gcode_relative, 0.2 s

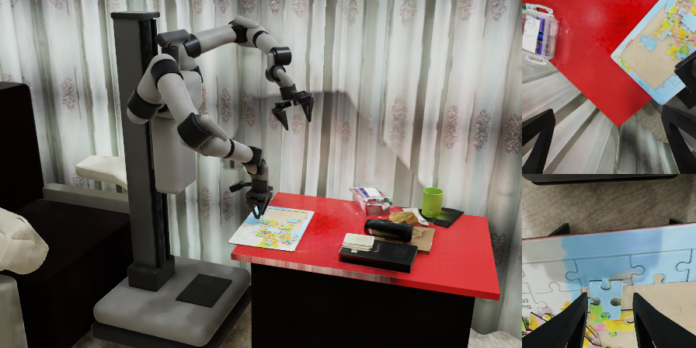R 301 12 31, 0 0 -100, 4 100 0, 36. L 398 137 341, 31 -2 -95, -67 -71 -21, 89. Camera 914 -1656 830, -32 88 -34, 94 34 0

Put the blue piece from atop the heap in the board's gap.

T1 G91 G1 X26.6 Y-18.4 Z12.3 A0.1 B0.2 C4.0 S36.0
